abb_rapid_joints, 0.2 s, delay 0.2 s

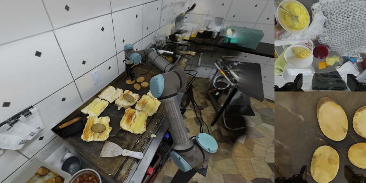R joints 59 -47 48 -91 -90 -93, 736 -803 201, -1 0 -100, -88 47 1, 77. L joints 73 -126 111 -104 -81 -16, 377 575 431, 51 0 -86, -3 100 -1, 87. Camera 147 8 904, 40 -64 -65, -85 -53 1
T_ROB_R: MoveAbsJ [58.9,-47.1,48.0,-90.8,-90.0,-93.2], vmax, fine, tool0;
T_ROB_R: g_MoveTo 76.7;
T_ROB_L: MoveAbsJ [72.7,-126.3,110.8,-103.6,-81.3,-16.4], vmax, fine, tool0;
T_ROB_L: g_MoveTo 87.1;

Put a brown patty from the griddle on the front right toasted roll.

T_ROB_R: MoveAbsJ [58.9,-46.7,52.1,-95.1,-90.1,-93.1], vmax, fine, tool0;
T_ROB_R: g_MoveTo 77.2;
